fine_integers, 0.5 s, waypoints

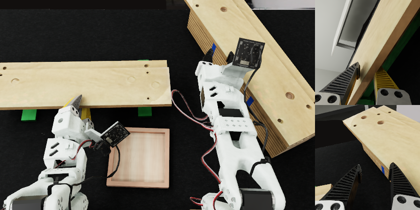R 292 -135 145, 94 -2 -33, -7 -99 -15, 27. L 218 127 78, 96 6 -27, -22 -39 -89, 13. Camera -13 -6 573, 43 -3 -90, 0 -100 3
29163,-13470,14458,-24869,2271,-17684,2657,21817,12662,7783,-17434,10915,-12707,1270

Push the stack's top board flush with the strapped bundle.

29152,-13477,14469,-24859,2269,-17698,2480,21768,13020,10422,-16597,10300,-13321,0
